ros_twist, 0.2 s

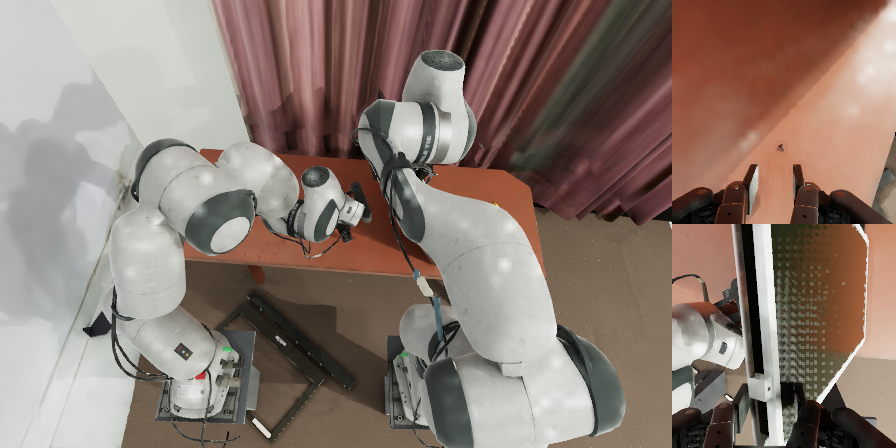R 338 -173 394, -2 8 -100, 1 -100 -8, 42. L 385 -78 52, 7 -26 -96, -95 -31 2, 33. Camera -180 -41 1171, 47 0 -88, 3 -100 2

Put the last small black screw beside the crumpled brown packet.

right_twist: {linear: {x: 0.000, y: 0.000, z: 0.000}, angular: {x: 0.00, y: 0.00, z: 0.00}}
right_gripper: {position: 0.003}
left_twist: {linear: {x: -0.006, y: -0.053, z: -0.045}, angular: {x: 0.00, y: 0.00, z: 0.00}}
left_gripper: {position: 0.034}
